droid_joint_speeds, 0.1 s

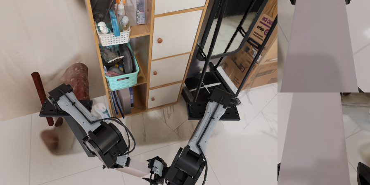R joints 149 193 71 60 59 54, -157 -45 182, 25 86 -45, 97 -24 7, 86. L joints -133 178 42 73 -20 -23, -132 82 213, -4 -55 -83, -97 22 -10, 40. Camera -440 -9 1206, 61 1 -80, 2 -100 0

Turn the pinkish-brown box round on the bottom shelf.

[0.03, 0.01, 0.02, -0.05, 0.01, 0.04, 0.13, 0.00, 0.00, 0.00, 0.00, 0.00, 0.00, 1.00]
